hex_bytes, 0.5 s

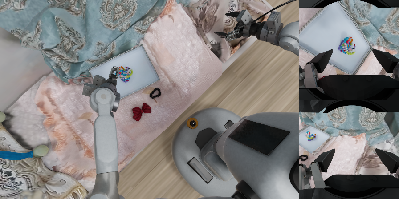R 313 863 448, -70 55 45, 53 -1 85, 98. L -171 982 233, 0 85 53, 29 -50 81, 98. Camera 1143, 0 99 12, 100 0 0

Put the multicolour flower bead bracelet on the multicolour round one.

done
